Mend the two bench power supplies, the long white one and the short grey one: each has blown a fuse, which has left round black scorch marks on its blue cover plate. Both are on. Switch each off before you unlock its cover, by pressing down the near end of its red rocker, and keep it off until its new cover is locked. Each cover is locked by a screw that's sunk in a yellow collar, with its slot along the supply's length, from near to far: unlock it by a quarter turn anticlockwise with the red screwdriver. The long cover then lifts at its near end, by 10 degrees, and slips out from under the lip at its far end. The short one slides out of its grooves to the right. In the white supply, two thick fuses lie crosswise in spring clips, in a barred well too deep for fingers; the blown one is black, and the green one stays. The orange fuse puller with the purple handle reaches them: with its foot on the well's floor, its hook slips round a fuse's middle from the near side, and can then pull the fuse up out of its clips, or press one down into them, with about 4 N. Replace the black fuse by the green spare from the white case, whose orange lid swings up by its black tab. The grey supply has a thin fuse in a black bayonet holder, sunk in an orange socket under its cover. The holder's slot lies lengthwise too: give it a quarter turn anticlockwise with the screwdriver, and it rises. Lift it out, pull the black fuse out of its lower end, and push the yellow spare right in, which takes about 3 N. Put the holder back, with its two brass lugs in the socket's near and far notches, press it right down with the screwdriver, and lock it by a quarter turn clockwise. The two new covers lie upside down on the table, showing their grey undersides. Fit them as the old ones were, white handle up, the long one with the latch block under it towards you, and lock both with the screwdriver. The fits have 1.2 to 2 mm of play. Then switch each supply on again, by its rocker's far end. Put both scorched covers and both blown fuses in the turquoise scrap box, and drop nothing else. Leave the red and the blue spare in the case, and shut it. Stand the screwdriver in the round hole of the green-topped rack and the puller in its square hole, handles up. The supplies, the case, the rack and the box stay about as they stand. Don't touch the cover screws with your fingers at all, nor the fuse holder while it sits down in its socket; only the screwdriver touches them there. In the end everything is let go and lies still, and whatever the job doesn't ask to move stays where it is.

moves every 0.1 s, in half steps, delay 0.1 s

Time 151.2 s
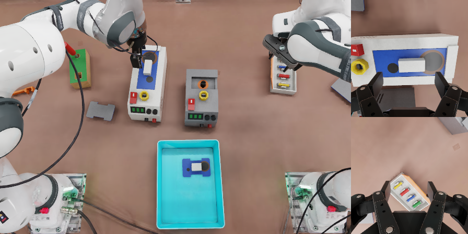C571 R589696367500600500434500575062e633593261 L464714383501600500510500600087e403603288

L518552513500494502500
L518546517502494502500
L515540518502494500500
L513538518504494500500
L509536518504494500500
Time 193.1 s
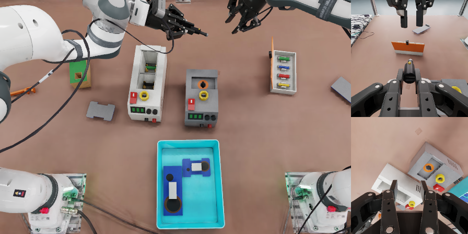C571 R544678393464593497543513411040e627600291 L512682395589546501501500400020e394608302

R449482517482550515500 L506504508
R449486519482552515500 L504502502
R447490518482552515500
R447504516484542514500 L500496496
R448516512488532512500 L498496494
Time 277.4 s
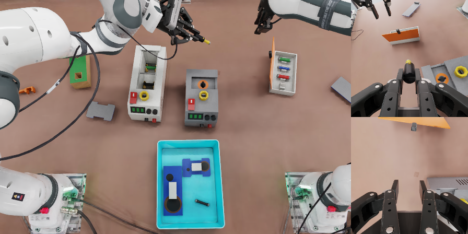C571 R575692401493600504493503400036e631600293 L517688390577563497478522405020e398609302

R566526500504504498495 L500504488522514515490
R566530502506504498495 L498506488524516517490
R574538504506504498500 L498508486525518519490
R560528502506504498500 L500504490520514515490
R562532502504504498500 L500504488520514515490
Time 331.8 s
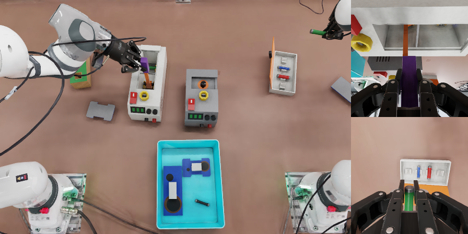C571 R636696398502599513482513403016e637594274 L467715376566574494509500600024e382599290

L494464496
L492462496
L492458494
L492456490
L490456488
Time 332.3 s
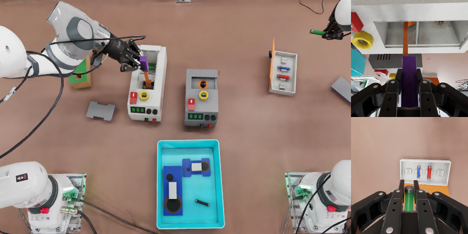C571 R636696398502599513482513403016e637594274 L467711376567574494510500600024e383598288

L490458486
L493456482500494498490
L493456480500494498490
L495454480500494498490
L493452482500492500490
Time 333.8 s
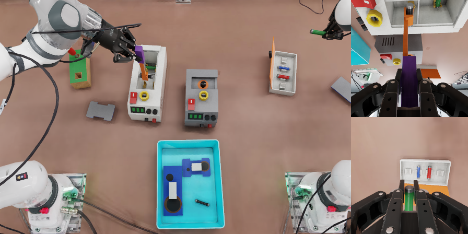C571 R636696398502599513482513403016e637594274 L466691374566575495510498599024e386595273

L504448500500494498490
L502456498
L498470496
L496480492
L494488492
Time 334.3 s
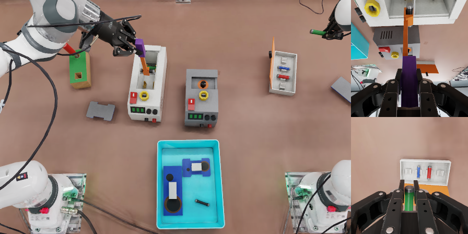C571 R636696398502599513482513403016e637594274 L468684375567574496509497600024e387594271

L494490490
L494490490
L494490490
L494492492
L496494492
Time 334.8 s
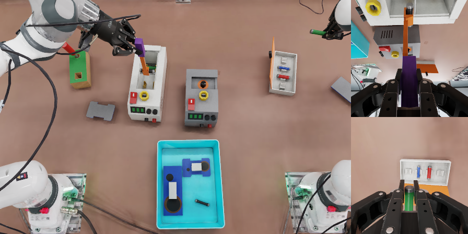C571 R636696398502599513482513403016e637594274 L467683375567574496508498600024e387594270

L498498492
L500504494
L502504496
L504502500
L504500502
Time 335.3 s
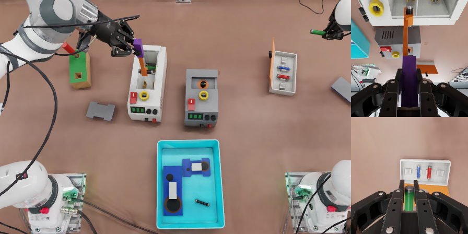C571 R636696398502599513482513403016e637594274 L467683373567575496507498600024e388594268

L504500504
L502500504
L502500504
L502500504
L502500504
L502500504
L502500504
L502500504
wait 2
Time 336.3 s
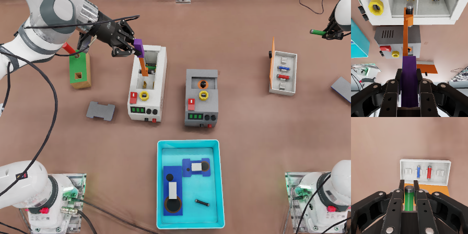C571 R636696398502599513482513403016e637594274 L467683374567574497507498600024e388594268

hold
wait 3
L500490496502500500490
L500480490506502498490
L505462468512502498490
L508444444518500501490
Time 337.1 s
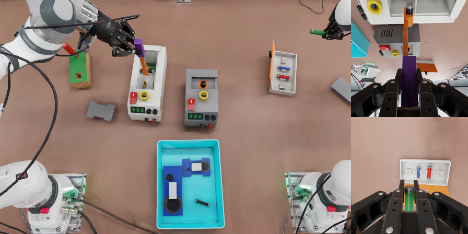C571 R636696398502599513482513403016e637594274 L468682374568573497508496600024e388594266

L514444418514500502490
L517448396510500506490
L513460398506500506490
L513464400504498506490
L513464402502496504490
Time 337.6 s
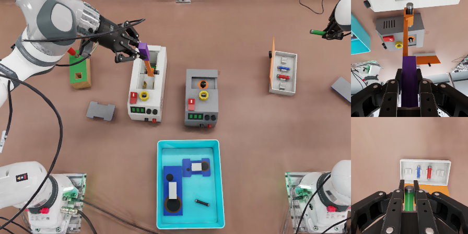C571 R636696398502599513482513403016e637594274 L473673363569573502510488599024e393595251

L511466410
L513464408
L515462406
L513464410498494500490
L515464406
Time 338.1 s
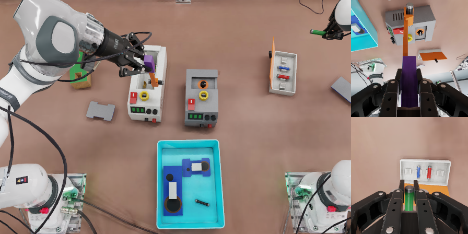C571 R636696398502599513482513403016e637594274 L480667347568573503510487599024e395599233

L515466402500494500490
L513468408
L515470404
L517470402500496500490
L515474408
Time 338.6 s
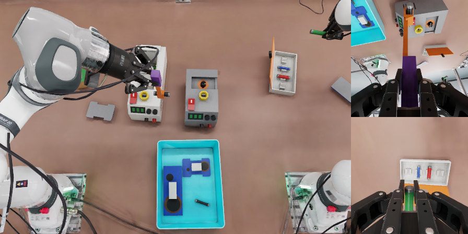C571 R636696398502599513482513403016e637594274 L485663333568573504509485598024e394604220

L517478406
L517482404500494500490
L517486410
L517488406e462552427
L517490404502494500490e458554429
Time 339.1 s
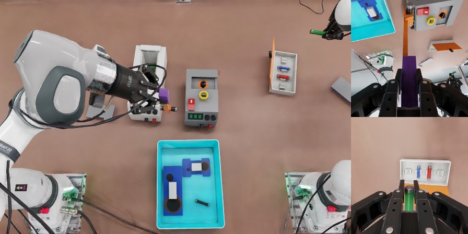C571 R636696398502599513482513403016e637594274 L492660316568573505510484598024e389611208

L517490412
L519494415504494498490
L519496415504494498490
L516498422504492498490
L516500418504492498490
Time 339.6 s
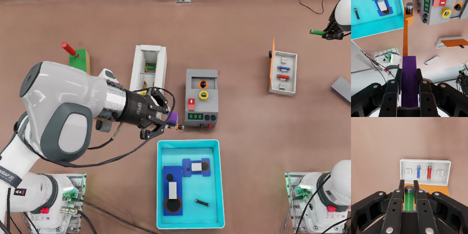C571 R636696398502599513482513403016e637594274 L498661300567574505511483598024e384618199

L518502417504492498490
L516502422502492498490
L516504420504492498490
L518506421504492496490
L516506426504494496490
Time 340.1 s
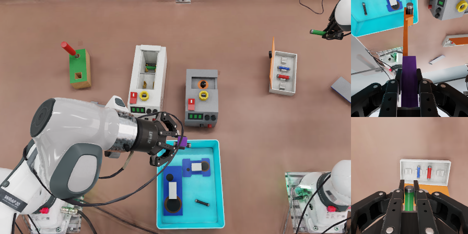C571 R636696398502599513482513403016e637594274 L504664285567574507510482598024e380625193

L516510424504494496490
L516512422504494496490
L516510428502492496490
L516512424502492496490
L518512423504494496490
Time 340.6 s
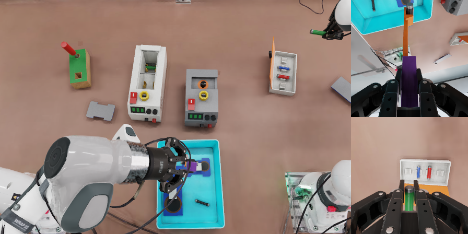C571 R636696398502599513482513403016e637594274 L510670271567574508510481598024e375631188

L518508428504494496490
L522512427504494496490e471540479
L526514427502494494490e475538481
L524512435502494494490
L522526445500496494490
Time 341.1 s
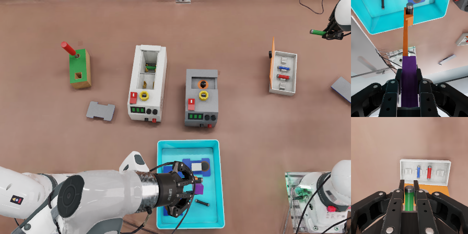C571 R636696398502599513482513403016e637594274 L514677259566574509510479597024e372636186

L517540454498496496490
L513530468498496496490
L506540484496494496490
L504548498494494496490
L502532506496494496490
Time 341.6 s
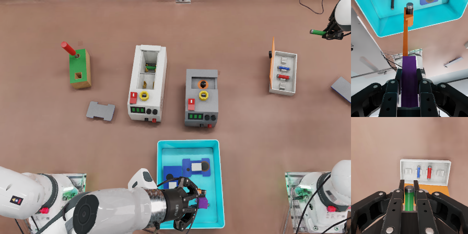C571 R636696398502599513482513403016e637594274 L518689251567574508509482598024e373639184

L500542512496496496490
L500548514496500496490
L500562514494500496490
L500572514492500498490e528488505
L501564520488500498490e538474513
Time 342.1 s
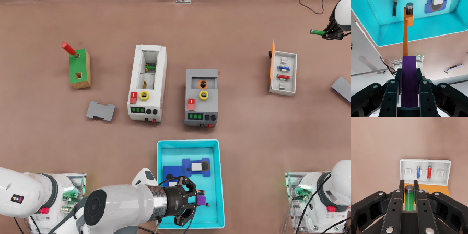C571 R636696398502599513482513403016e637594274 L517704254567574507507485599024e378641183

L503554522482502499490
L505534528474502499490
L507520530468504499490
L507512528464504499490
L507510526462504499490
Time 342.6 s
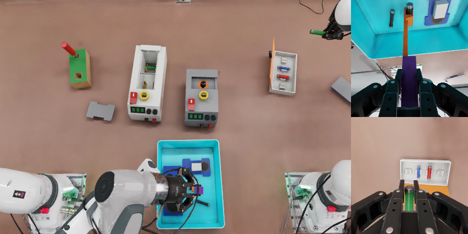C571 R636696398502599513482513403016e637594274 L517714261566575501505494600024e387639185

L507510526458504499490
L509510526456506499490
L511508530452506499490
L515508532450504497490
L521506535448504496490
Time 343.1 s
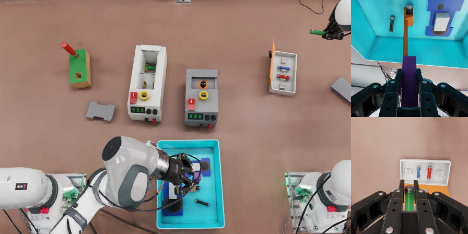C571 R636696398502599513482513403016e637594274 L516720271565574483504519598024e404629197

L521510535446504498490e596418637
L517516533446506498490e596428647
L513518524450508501490
L508514508462510503490
L504512498468512505490
